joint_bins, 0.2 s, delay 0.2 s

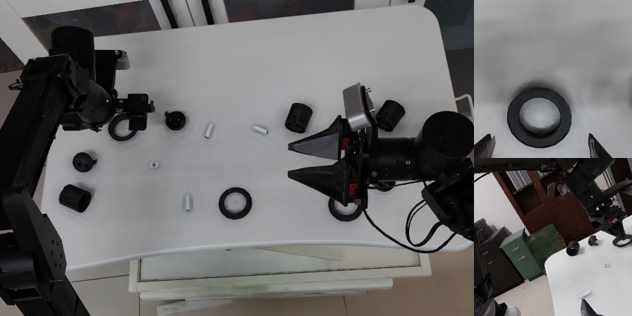R joints 31 101 53 57 -62 36, 295 35 174, -1 100 3, 86 2 -51, 58. L joints 6 108 94 -52 0 9, 429 349 44, 25 0 -97, -1 -100 -1, 69. Camera 0 11 849, 40 14 -90, 5 -99 -13

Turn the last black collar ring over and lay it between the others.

128 128 128 128 128 128 174 128 128 128 128 128 128 204
